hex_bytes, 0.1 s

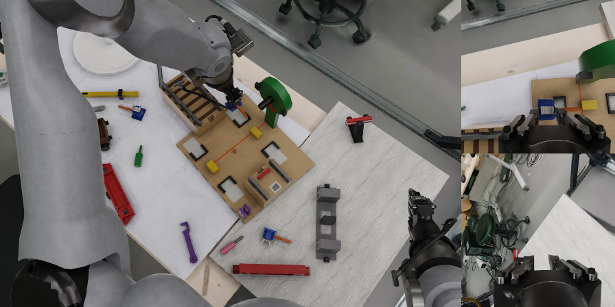R 376 837 241, 18 66 73, 15 71 -68, 22. L 8 928 523, 20 96 18, 61 3 -79, 26. Camera 1016, 0 93 37, 100 0 0

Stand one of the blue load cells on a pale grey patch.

800800800800800800C047FB7FA84B7FF8067EBFFF
